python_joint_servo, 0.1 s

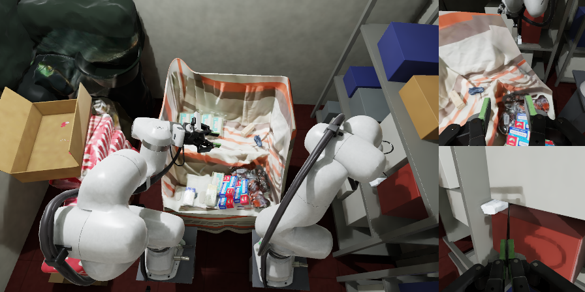R joints -17 26 -29 -122 -73 160 30, 427 -741 117, -1 -68 -74, -2 -74 68, 6. L joints -9 -31 5 -159 -76 118 124, 371 28 330, 16 -89 -43, -98 -17 0, 50. Camera -193 -9 1240, 51 3 -86, 5 -100 0
right.servo_j([-0.294, 0.453, -0.509, -2.126, -1.280, 2.801, 0.526])
right.gripper.move(0.006)
left.servo_j([-0.153, -0.545, 0.085, -2.783, -1.321, 2.063, 2.157])
left.gripper.move(0.050)

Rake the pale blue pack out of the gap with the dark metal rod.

right.servo_j([-0.256, 0.412, -0.508, -2.182, -1.289, 2.755, 0.562])
right.gripper.move(0.000)
